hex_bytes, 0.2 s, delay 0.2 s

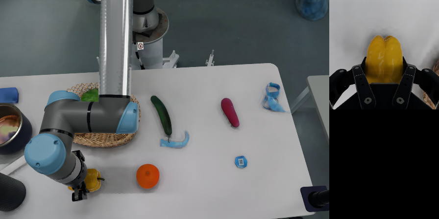R -244 816 170, 0 100 1, -19 -1 98, 62. Camera 856, 0 89 46, 100 0 0

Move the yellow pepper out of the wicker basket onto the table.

8017FC81F800800800BF4
